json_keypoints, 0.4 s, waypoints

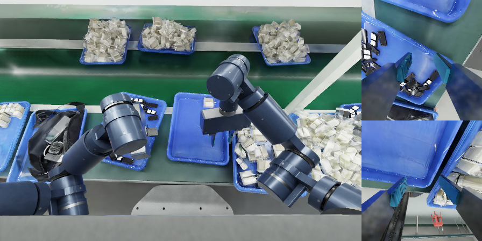R 393 -147 89, -26 -4 -96, 17 -99 0, 59. L 396 134 95, 14 -1 -99, -97 -20 -14, 38. Base. Head 0 62. Camera 154 2 695, 48 0 -88, 0 -100 -1
{"right": {"points": [424.0, -141.8, 205.2, 386.1, -108.0, 89.5, 399.4, -185.9, 89.4]}, "left": {"points": [378.9, 134.8, 213.7, 367.5, 128.0, 90.9, 424.1, 139.5, 98.9]}, "base": [0.0, 0.0, 0.000], "head": [0.000, 1.081]}

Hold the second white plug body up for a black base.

{"right": {"points": [423.9, -141.9, 205.1, 386.0, -108.6, 89.5, 399.0, -185.4, 89.4]}, "left": {"points": [378.9, 134.6, 213.6, 368.3, 127.8, 90.9, 423.3, 139.1, 98.6]}, "base": [20.8, -1.0, 0.000], "head": [0.000, 1.078]}
